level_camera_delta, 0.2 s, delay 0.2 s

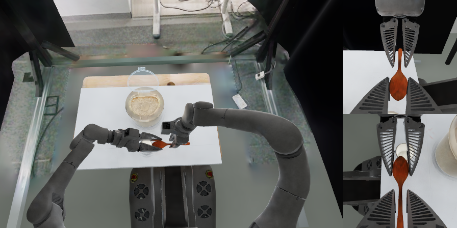R 15 1113 399, -26 97 -1, -4 0 100, 27. L -47 1125 396, 86 51 4, 5 0 -100, 42. Camera 1240, 1 89 45, 100 -1 0

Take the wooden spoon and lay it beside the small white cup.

R516475501500503500526 L515506495500487500487
